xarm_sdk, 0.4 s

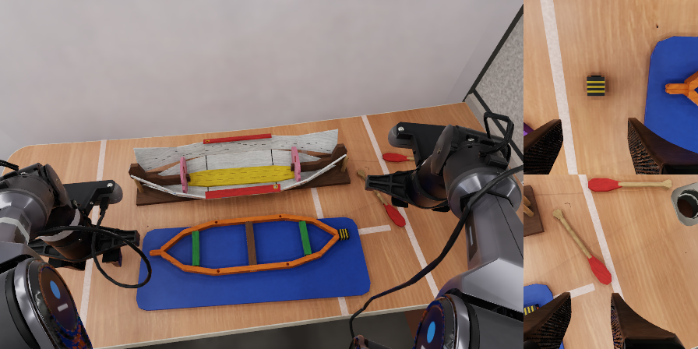R 246 -279 120, 30 -15 -94, -30 -95 6, 33. L 228 250 57, 0 0 -100, -1 -100 0, 54. Camera -31 6 646, 56 -7 -83, -12 -99 0
right.set_servo_cartesian([245.5, -279.3, 120.5, 176.5, -19.6, -16.3])
right.set_gripper_position(280)
left.set_servo_cartesian([227.6, 249.6, 56.9, 179.9, -0.1, -0.8])
left.set_gripper_position(457)

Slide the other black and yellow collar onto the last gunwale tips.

right.set_servo_cartesian([245.8, -279.5, 120.6, 176.5, -19.6, -16.3])
right.set_gripper_position(290)
left.set_servo_cartesian([230.6, 250.2, 58.8, 179.9, -0.6, 0.6])
